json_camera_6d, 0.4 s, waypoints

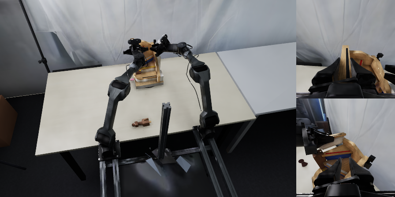R 32 -354 1426, -85 -15 51, 43 -75 50, 21. L -95 -355 1400, -21 -57 80, 98 -18 12, 26. Camera 1146, 0 -63 -78
{"right": {"position": [0.032, -0.354, 1.426], "rotation": [-0.307, -0.640, -0.704, 0.432, -0.753, 0.496], "gripper": 0.021}, "left": {"position": [-0.095, -0.355, 1.400], "rotation": [-0.073, -0.802, -0.593, 0.976, -0.180, 0.124], "gripper": 0.026}}

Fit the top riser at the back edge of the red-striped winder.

{"right": {"position": [0.032, -0.354, 1.427], "rotation": [-0.314, -0.634, -0.707, 0.424, -0.760, 0.493], "gripper": 0.022}, "left": {"position": [-0.094, -0.349, 1.407], "rotation": [-0.076, -0.807, -0.585, 0.979, -0.171, 0.109], "gripper": 0.013}}
